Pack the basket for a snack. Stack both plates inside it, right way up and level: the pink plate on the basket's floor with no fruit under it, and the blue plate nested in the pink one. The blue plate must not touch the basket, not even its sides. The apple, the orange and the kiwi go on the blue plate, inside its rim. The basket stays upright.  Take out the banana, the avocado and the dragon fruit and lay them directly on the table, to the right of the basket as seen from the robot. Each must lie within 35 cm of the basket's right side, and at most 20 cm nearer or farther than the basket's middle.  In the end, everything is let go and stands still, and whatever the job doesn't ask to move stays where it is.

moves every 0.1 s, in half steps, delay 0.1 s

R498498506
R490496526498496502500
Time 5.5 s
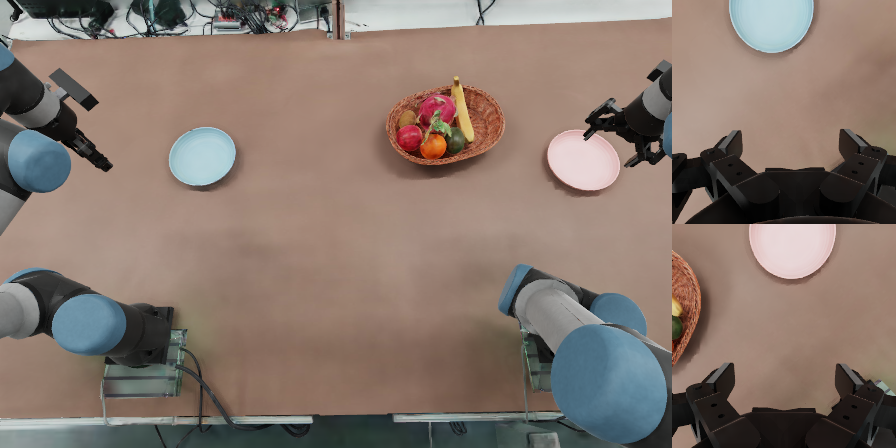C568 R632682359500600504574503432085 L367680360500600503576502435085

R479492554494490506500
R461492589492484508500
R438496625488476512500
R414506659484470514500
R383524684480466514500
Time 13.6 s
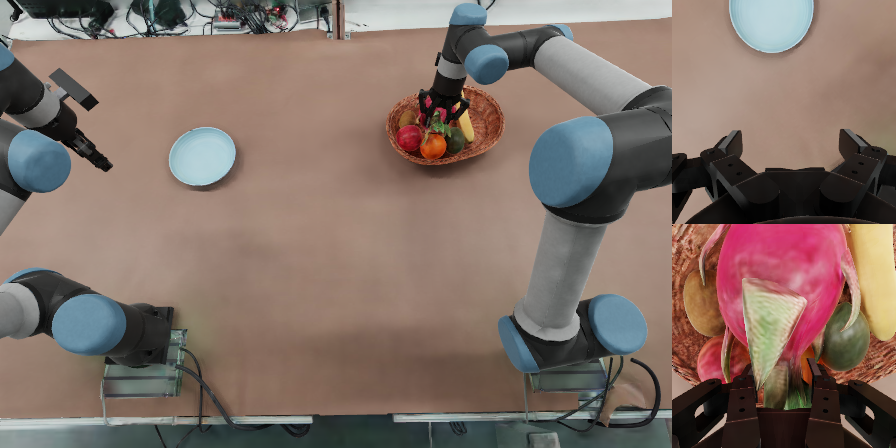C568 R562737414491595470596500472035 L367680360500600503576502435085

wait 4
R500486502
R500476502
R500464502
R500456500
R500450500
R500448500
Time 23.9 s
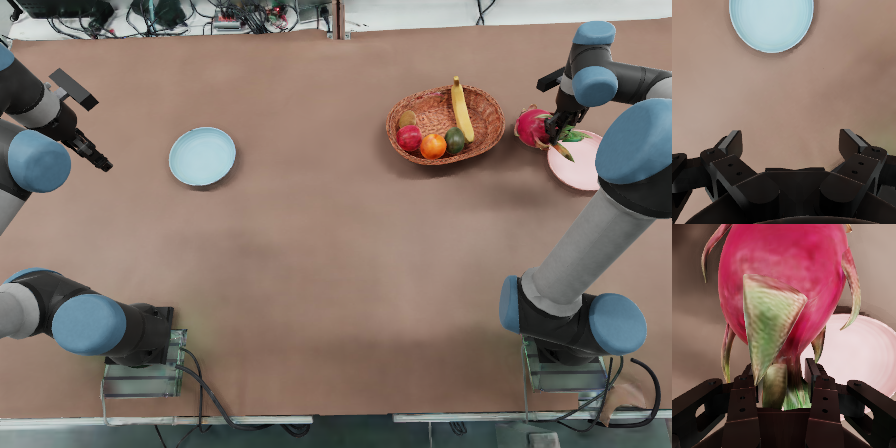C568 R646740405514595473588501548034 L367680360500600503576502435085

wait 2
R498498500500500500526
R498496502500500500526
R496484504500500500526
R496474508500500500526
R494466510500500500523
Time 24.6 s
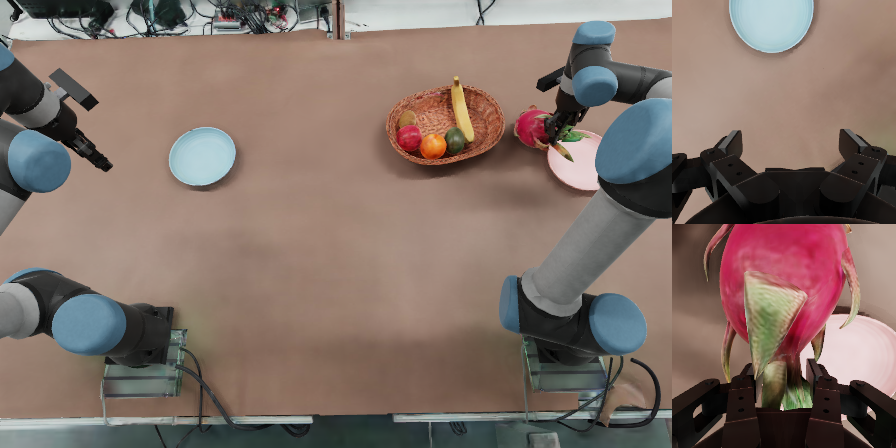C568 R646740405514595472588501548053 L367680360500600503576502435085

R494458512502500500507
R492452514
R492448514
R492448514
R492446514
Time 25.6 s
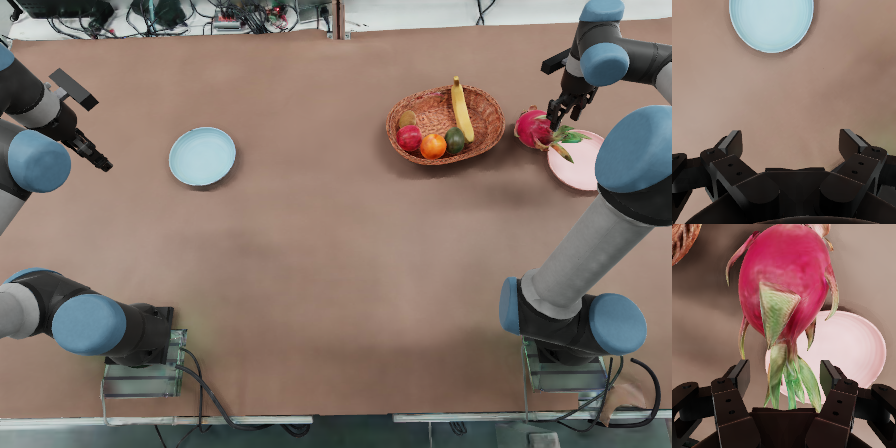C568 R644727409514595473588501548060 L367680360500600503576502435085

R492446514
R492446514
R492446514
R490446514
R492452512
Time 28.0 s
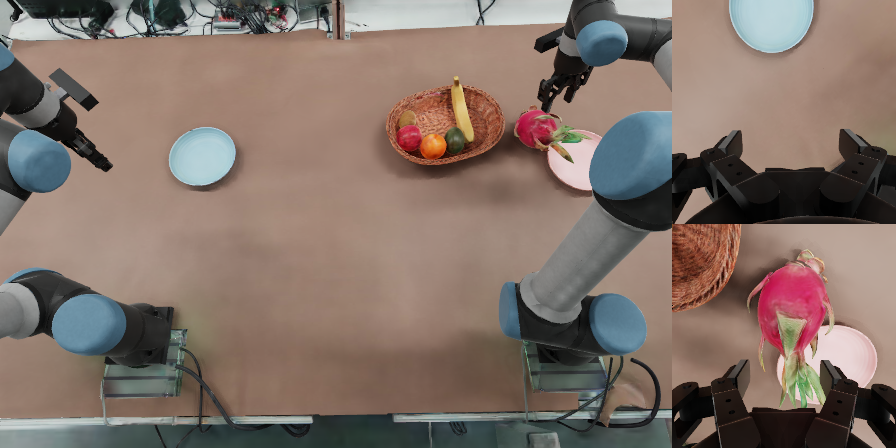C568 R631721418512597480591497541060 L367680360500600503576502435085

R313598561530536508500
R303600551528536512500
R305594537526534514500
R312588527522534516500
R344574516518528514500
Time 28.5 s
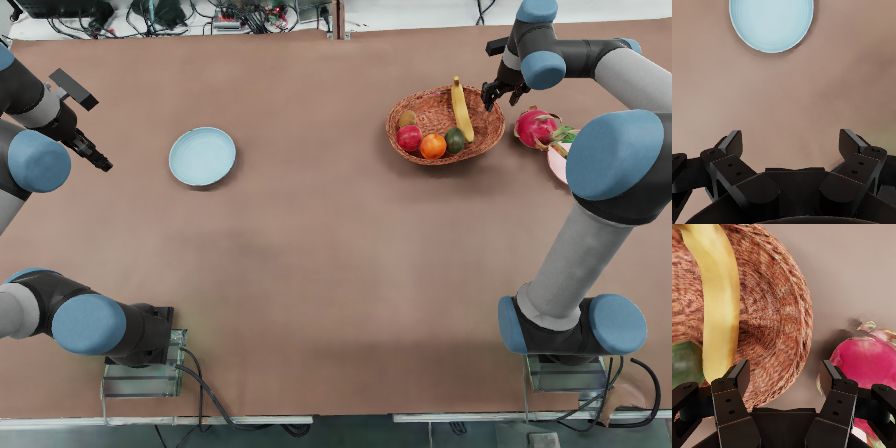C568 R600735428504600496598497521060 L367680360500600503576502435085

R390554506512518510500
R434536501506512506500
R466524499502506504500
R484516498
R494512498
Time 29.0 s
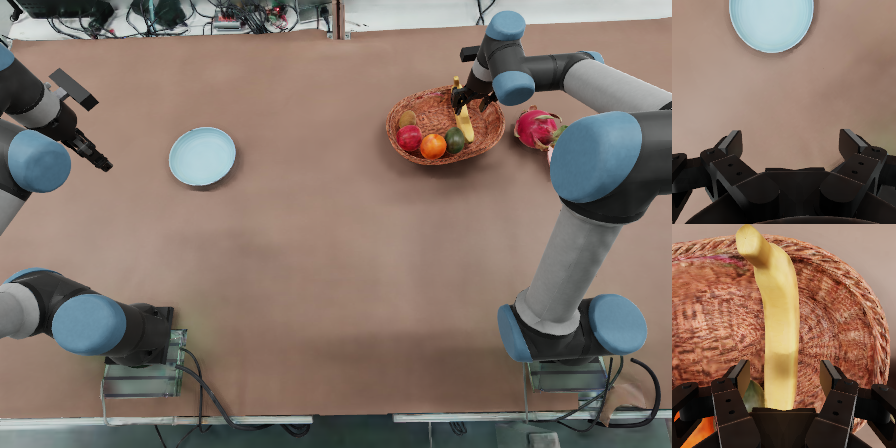C568 R587741429500600501599500513060 L367680360500600503576502435085

R498512496
R500510496
R500508498
R500504498
hold
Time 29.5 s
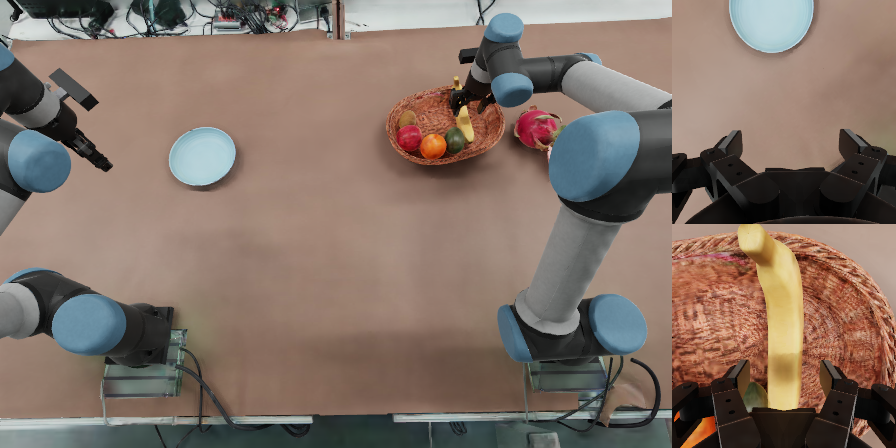C568 R587742428499600500599501512060 L367680360500600503576502435085

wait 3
R502508498
R500516498
R500524496
R500528496
R500530494
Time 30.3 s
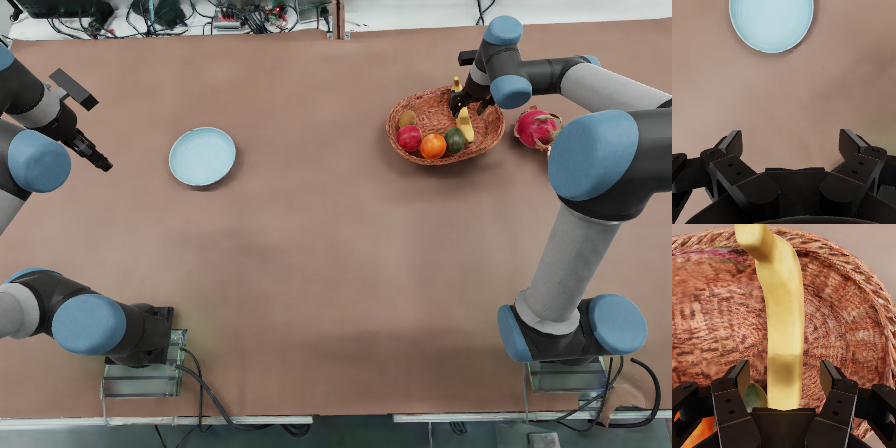C568 R587744428499600500599501512060 L367680360500600503576502435085

R500528494
R500524496
R500522498
R500520498
R502520500
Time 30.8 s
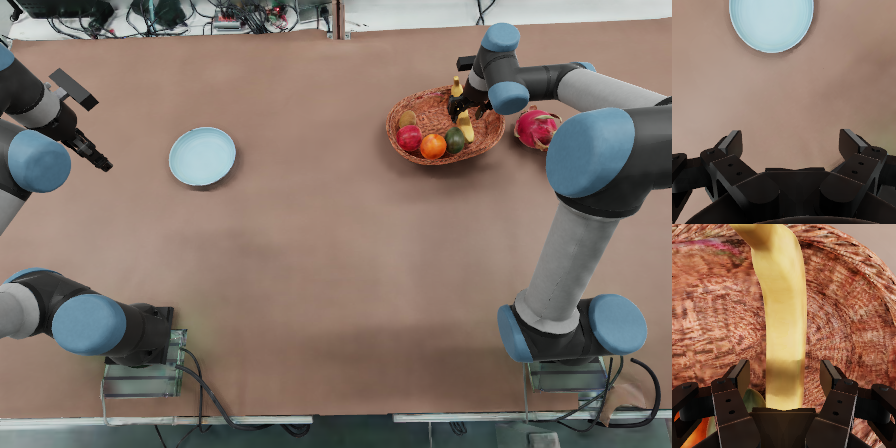C568 R587748427499600500599501513060 L367680360500600503576502435085

R502518500
R502518500
R502516500
R502514500
R500514500
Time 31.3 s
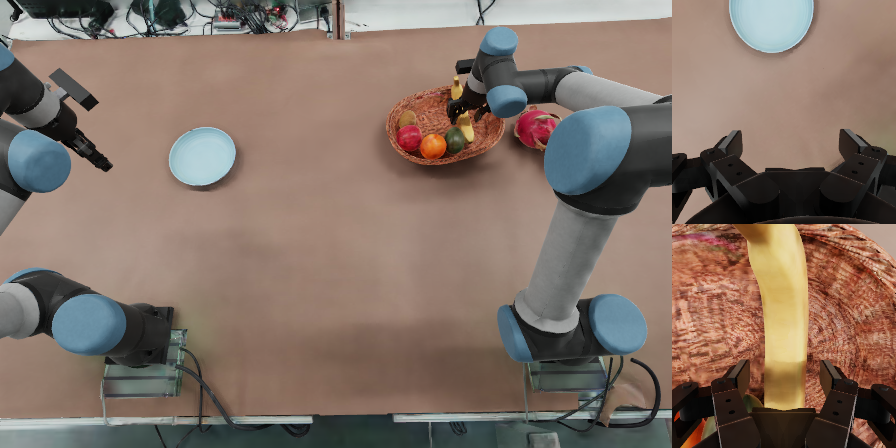C568 R587750427499600500599501513060 L367680360500600503576502435085

R500512500
R502510500
R502510500
R502510500
R502510502
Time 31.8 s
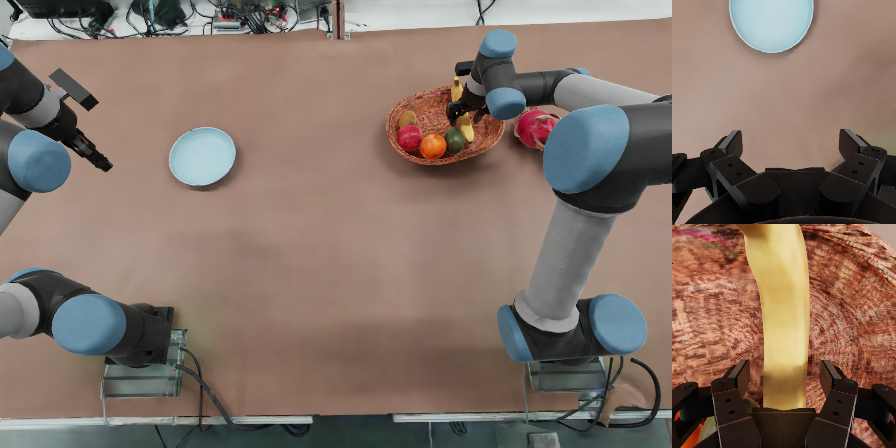C568 R587752427499600500599501513060 L367680360500600503576502435085

R502510502
R502508502
R502508502
R502508500
R502510500
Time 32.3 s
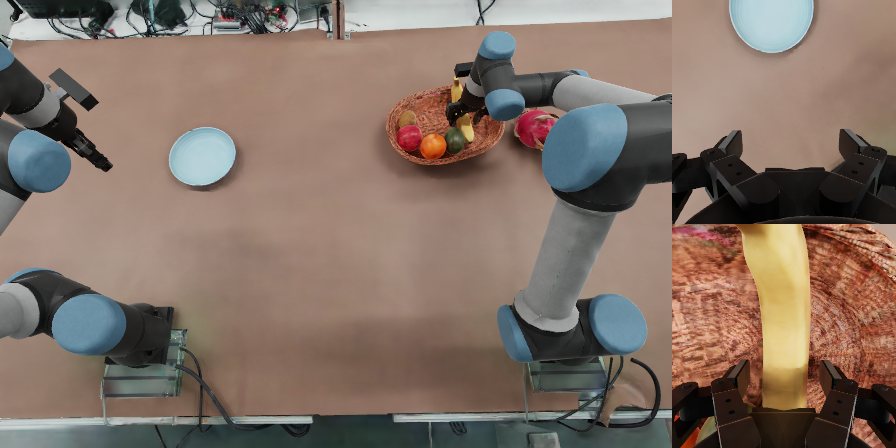C568 R587753427499600500599501513060 L367680360500600503576502435085

R502508500
R502506500
R502504500
R502504502
R500502502
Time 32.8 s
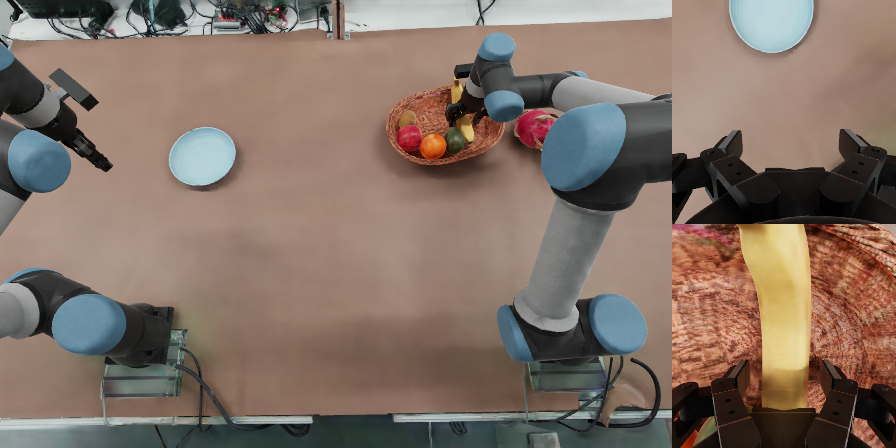C568 R587754427499600500599501513060 L367680360500600503576502435085

hold
hold
hold
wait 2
R500498502500500500460
R500498500500500500460
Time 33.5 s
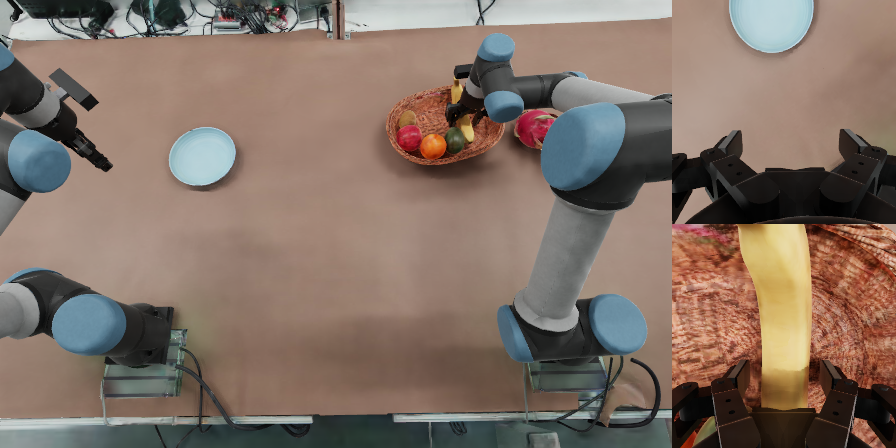C568 R587755427499600500599501513060 L367680360500600503576502435085

R500498500500500500460
hold
R500500500500500500460
R500500500500500500466
R500500500500500500467
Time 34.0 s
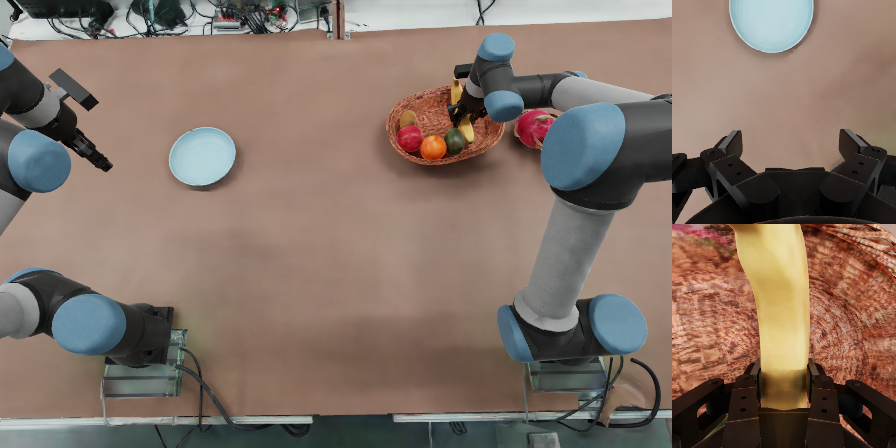C568 R587755427499600500599501513032 L367680360500600503576502435085

R500500500500500500468
R500500500500500500468
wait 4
R500488500
R500476500
R500464500
R500454500
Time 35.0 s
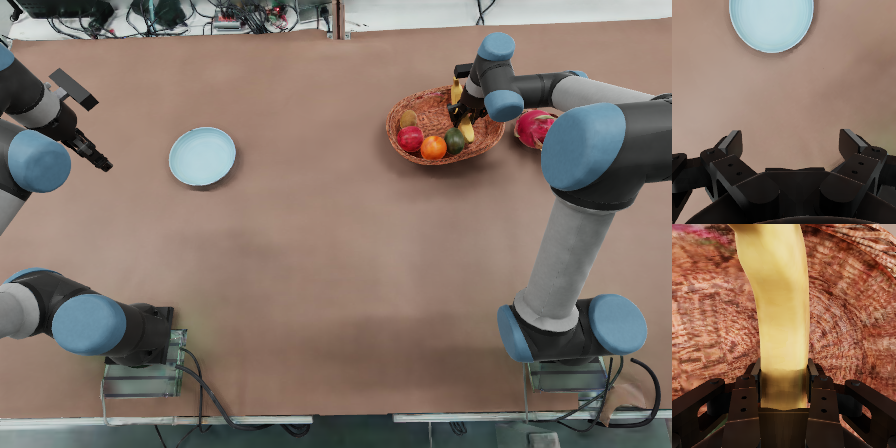C568 R587753427499600500599501513032 L367680360500600503576502435085

R500450500
R500448500
R500446500
R500446502
R500446502
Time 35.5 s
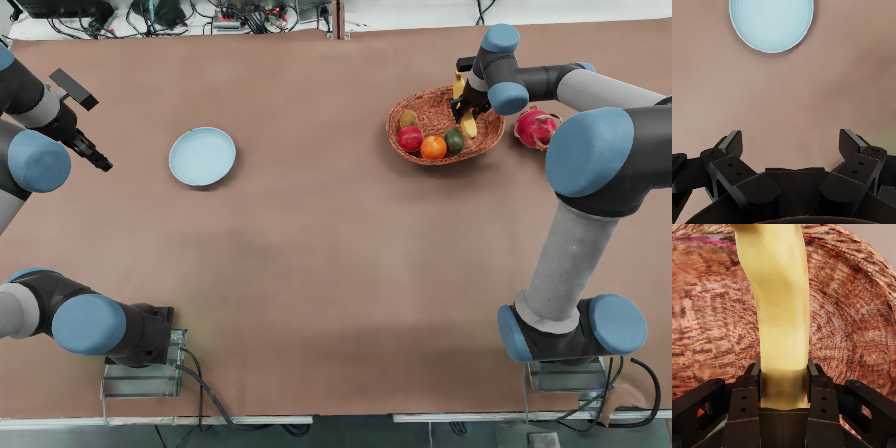C568 R587747427499600500599501513032 L367680360500600503576502435085

R500444502
R500444502
R500444500
R500444500
R500450500
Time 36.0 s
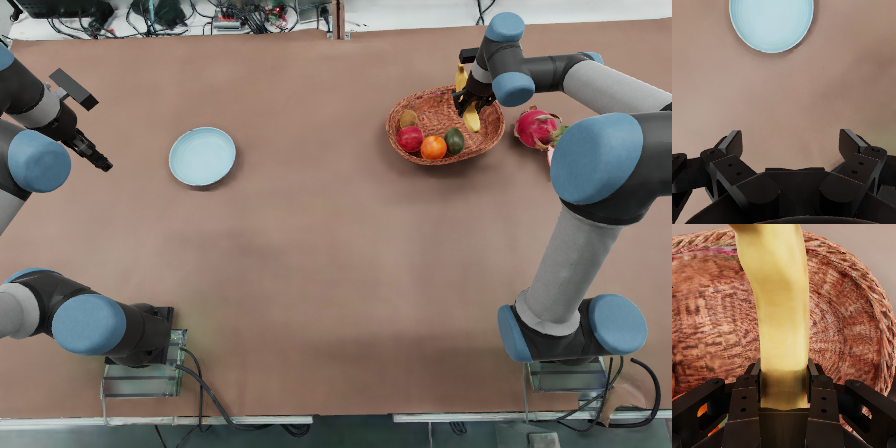C568 R587739427499600500599501513032 L367680360500600503576502435085

R500450500
R500450502
R500448502
R500446502
R500446500
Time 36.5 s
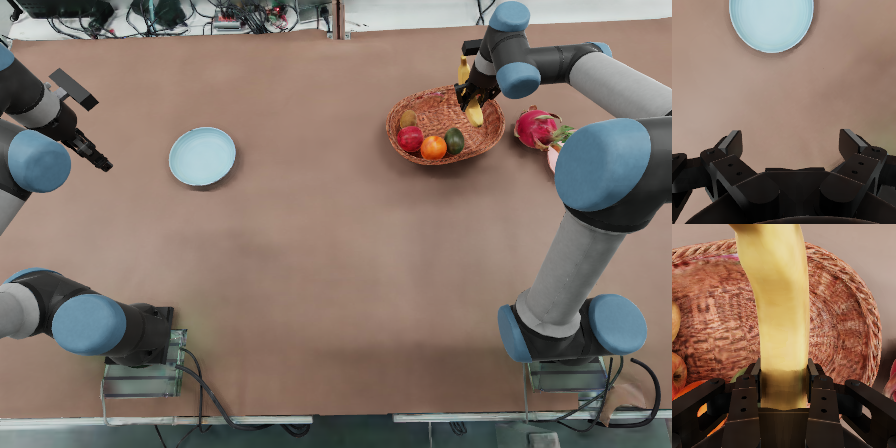C568 R587732427499600500599501513032 L367680360500600503576502435085

R500446500
R500444500
R500450500
R500450500
R500450500
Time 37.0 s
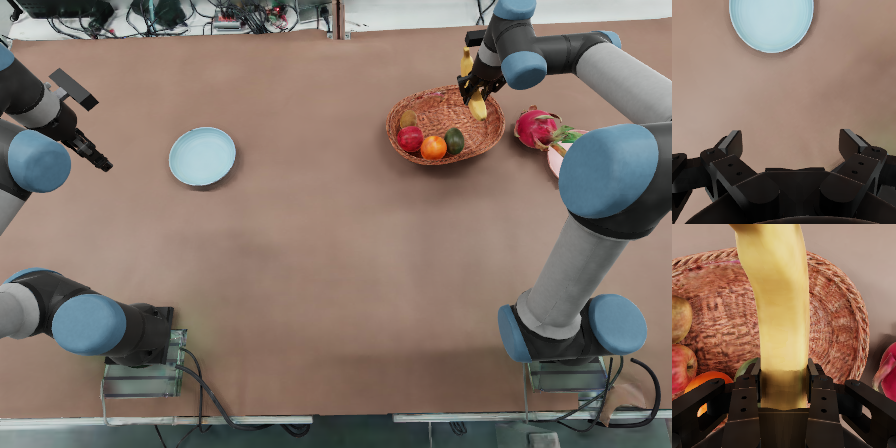C568 R587725427499600500599501513032 L367680360500600503576502435085

R500448500
R500446502
R500446502
R500446502
R500458500
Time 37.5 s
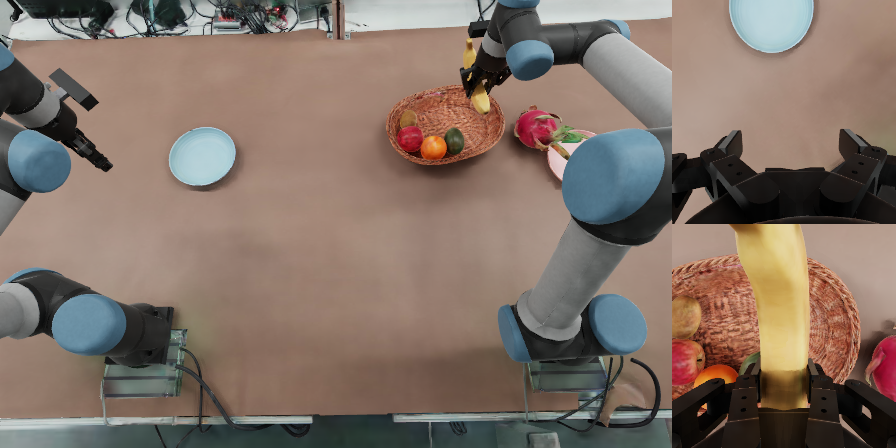C568 R587719427499600500599501513032 L367680360500600503576502435085

R500470500
R500480500
R500488500
R500492500
R500494500
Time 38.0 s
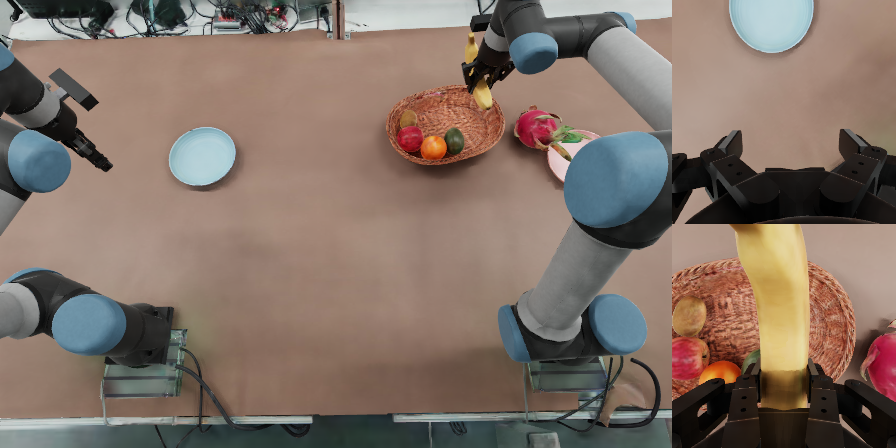C568 R587715427499600500599501513032 L367680360500600503576502435085

R500496500
hold
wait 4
R526512514502500498490
R593538553504500494490
R695578597508498486490
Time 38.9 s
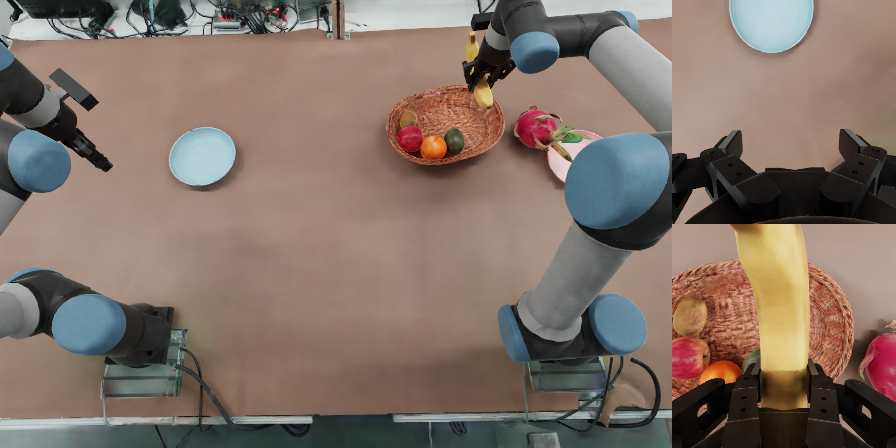C568 R588715428500600501599500513032 L367680360500600503576502435085

R683576591506498486490
R776610612508500480490
R721588581504500484490
R809618585504500478490
R743594560502500482490
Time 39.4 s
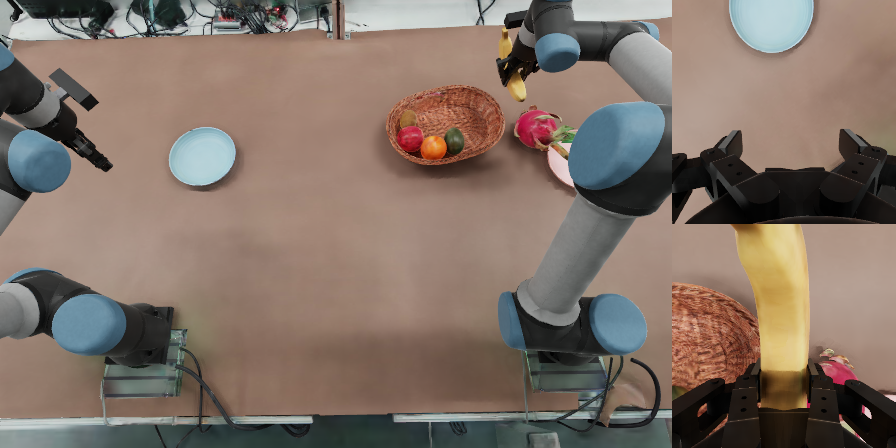C568 R621727443508600505599491513032 L367680360500600503576502435085

R685572541502500486490
R748594532500500482490
R694576519500500486490
R770602508498502480490
R712582501496502484490
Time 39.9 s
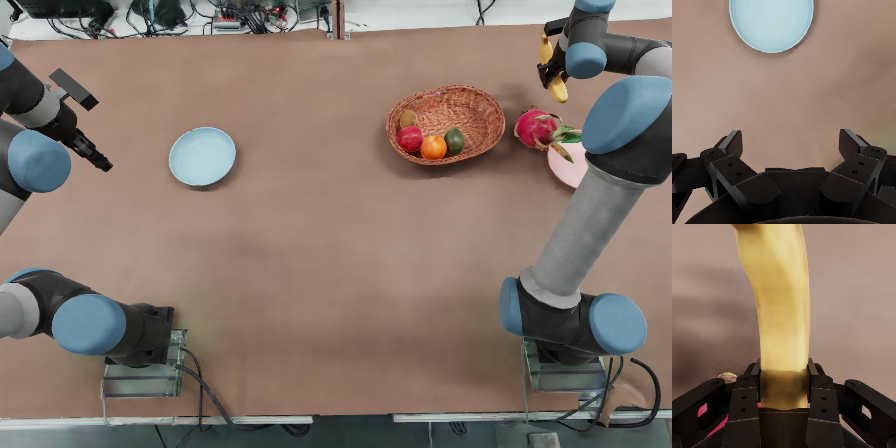C568 R656740449517598506598482513032 L367680360500600503576502435085

R738590488496502482490
R704580481494502486490
R652560482496502490490
R600542486496502494490
R556526491
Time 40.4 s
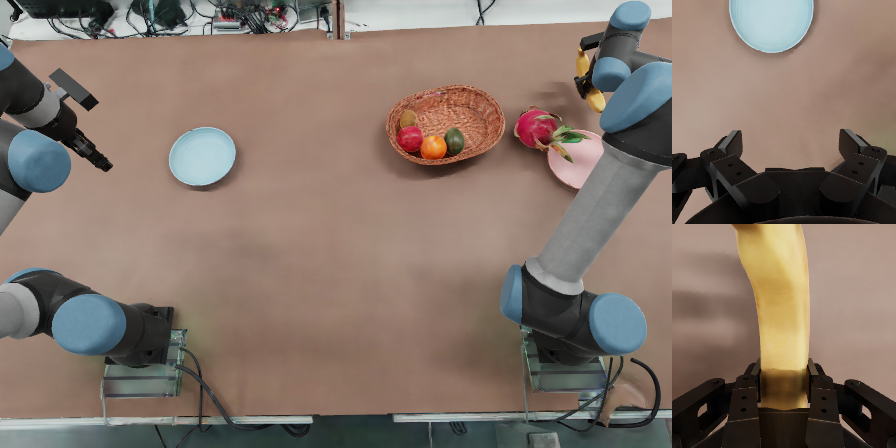C568 R686750447524597504596475512032 L367680360500600503576502435085

R528518494
R514512498
R506510498
R504508500
R502506500
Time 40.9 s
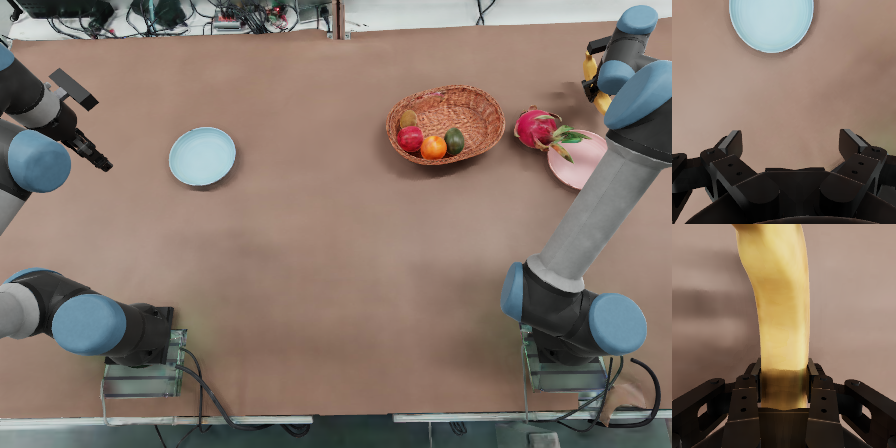C568 R689752447525597503596475512032 L367680360500600503576502435085

hold
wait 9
R498502500
R498508500
R498512500
R498516500
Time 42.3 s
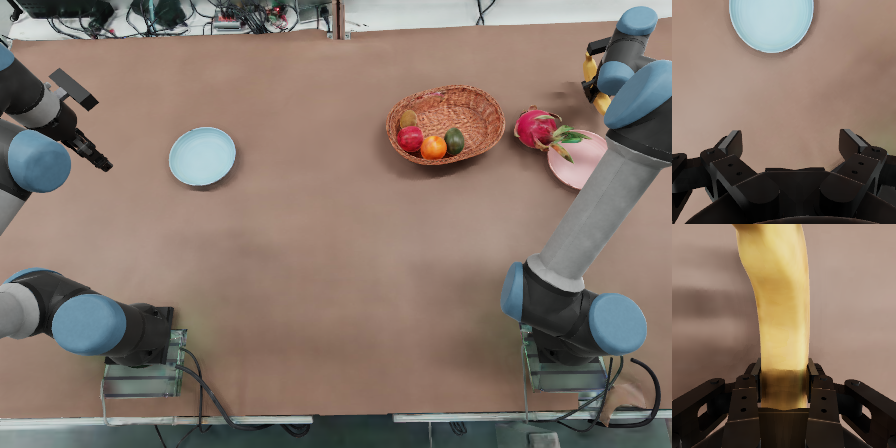C568 R690752447525597503596475512032 L367680360500600503576502435085

R498518498
R498520498
R496520498
R496520498
R496518498
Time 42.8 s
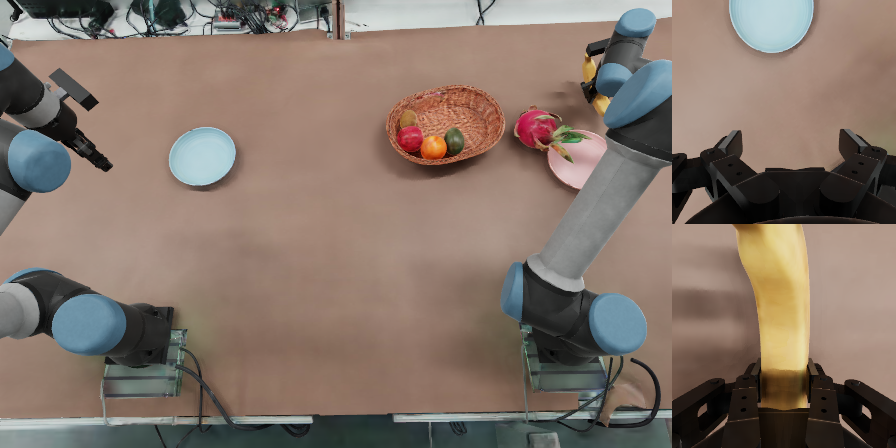C568 R690754447525597504596474512032 L367680360500600503576502435085

R496518496
R496516496
R498516496
R498516498
R498516498
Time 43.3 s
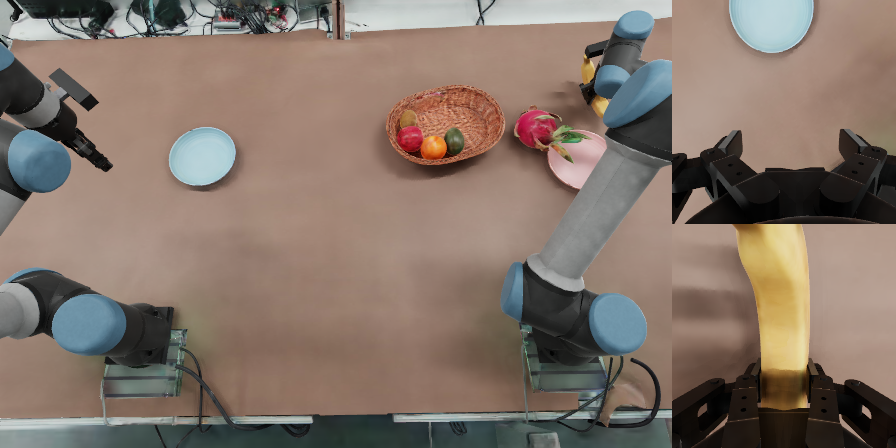C568 R690755447525597504596474512032 L367680360500600503576502435085

R498516498
R498516498
R498516498
R498516496
R496516496
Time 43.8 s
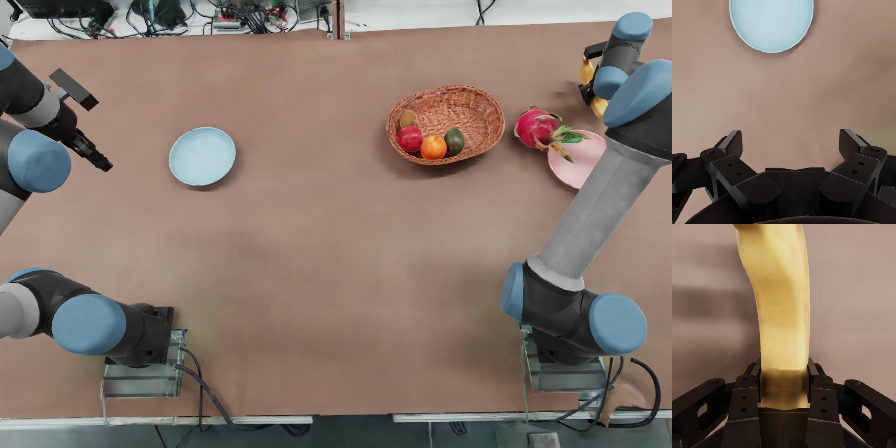C568 R690757447525597504596474512032 L367680360500600503576502435085

R496514496
R498512496
R498510498
R498510498
R498508498
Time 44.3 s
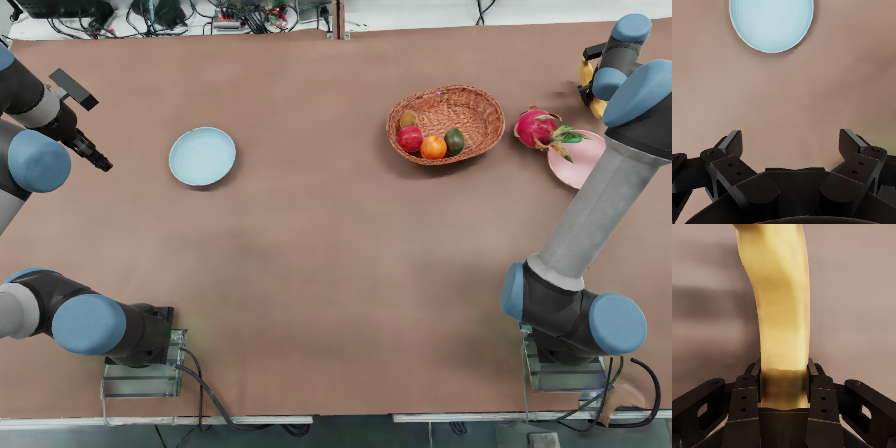C568 R690757447525597504596475512032 L367680360500600503576502435085

R498506498
R498504498
hold
hold
hold
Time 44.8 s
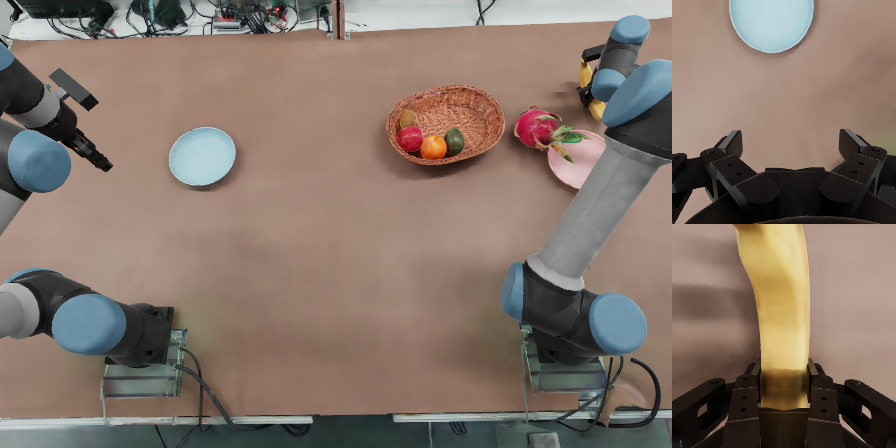C568 R689759447525597503596475512032 L367680360500600503576502435085

hold
R500496502502500500528
R500496502502500500528
R498486500502500500528
R496476500500500500528
R492466500500500500525
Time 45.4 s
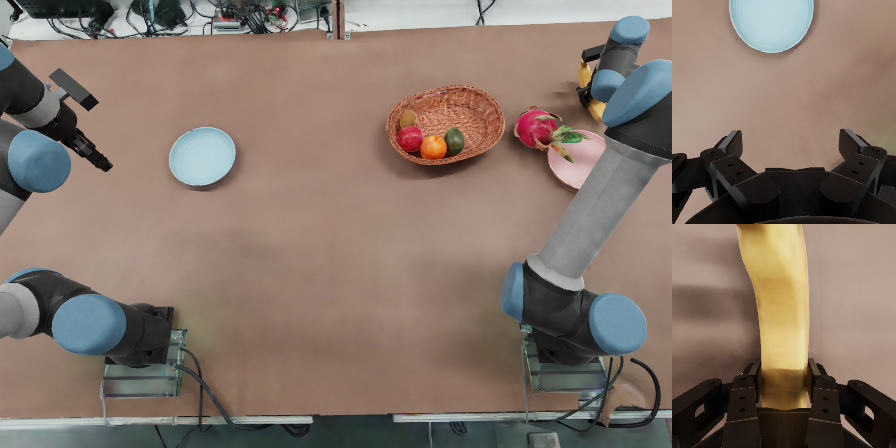C568 R689758447525597503596475512051 L367680360500600503576502435085

R490456500500500500509
R490450500
R490446500
R490444500
R488442500
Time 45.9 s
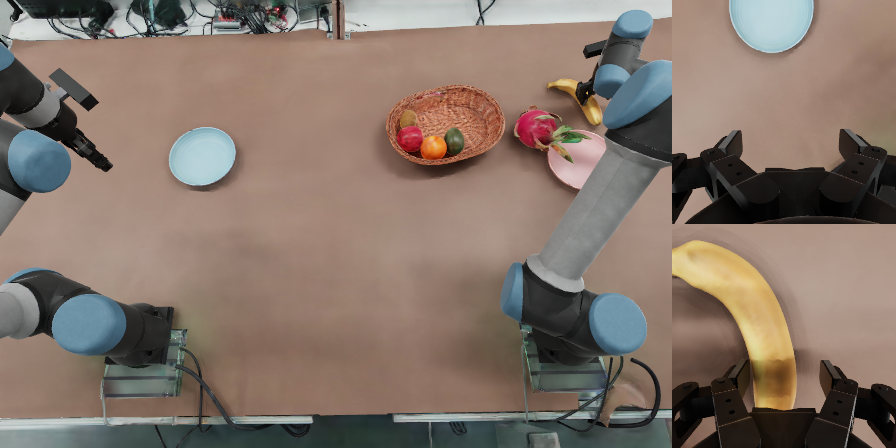C568 R687753446525597503596475512060 L367680360500600503576502435085

R490446502
R490446502
R490446502
R490444502
R490444502
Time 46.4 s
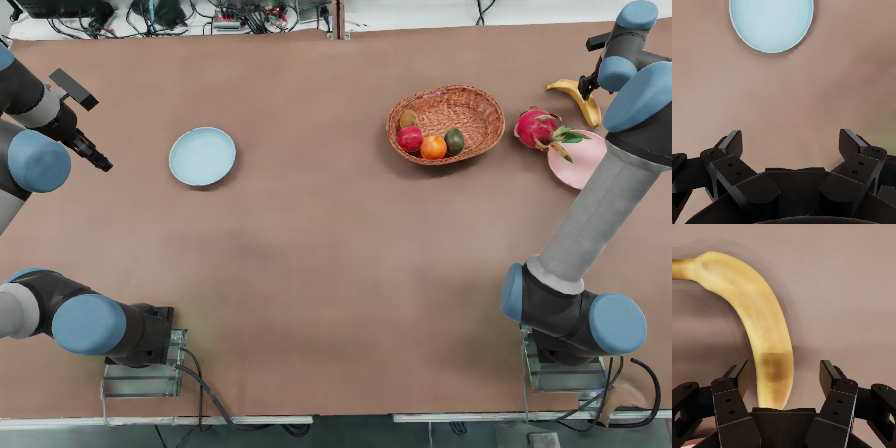C568 R685746446524597503596475512060 L367680360500600503576502435085

R490442502
R490446502
R494458502
R496468502
R500478502
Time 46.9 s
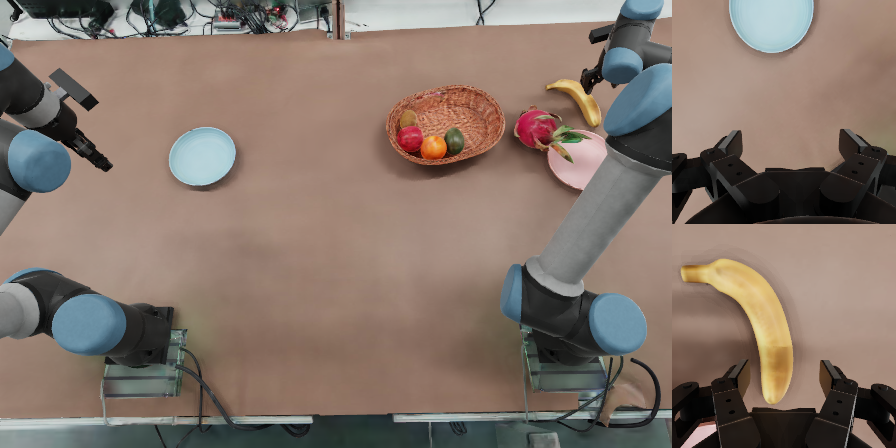C568 R684740446524597503596475512060 L367680360500600503576502435085

R502484502
R502486502
R502488502
R502490500
R502492500
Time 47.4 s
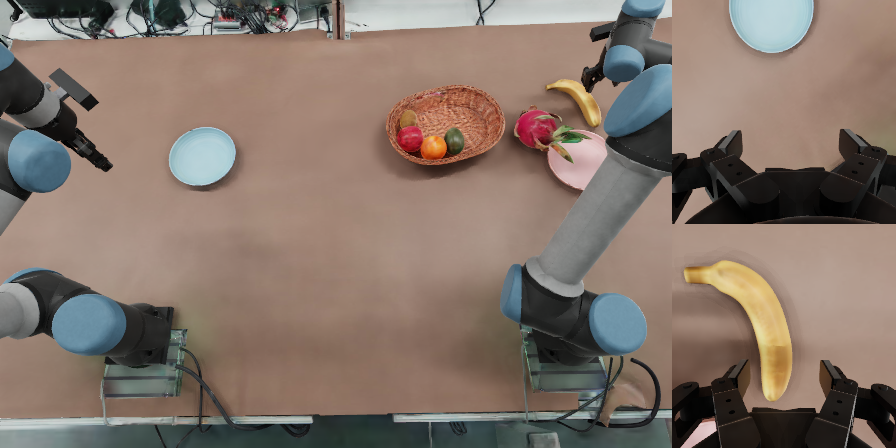C568 R684739446525597503596475512060 L367680360500600503576502435085

R502496500
hold
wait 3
R492502500
R474502502500502500500
R444502501502506502500
